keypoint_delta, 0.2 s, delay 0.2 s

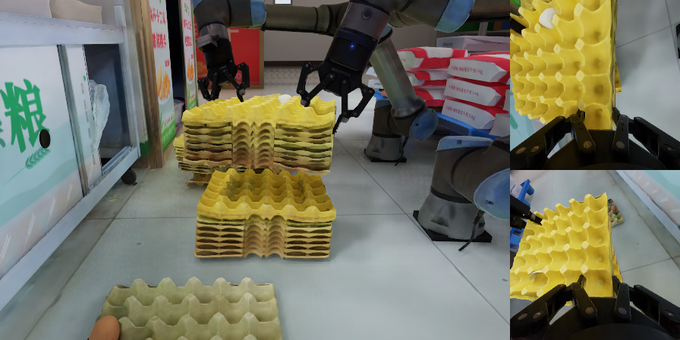R -66 158 944, 21 86 -47, -92 33 20, 61. L 122 149 697, -36 93 1, 90 35 -24, 61. Camera 453, 0 33 94, 100 0 0

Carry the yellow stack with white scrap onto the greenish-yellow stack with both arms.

R468565494486513529558487498 L523566548464485502534512467
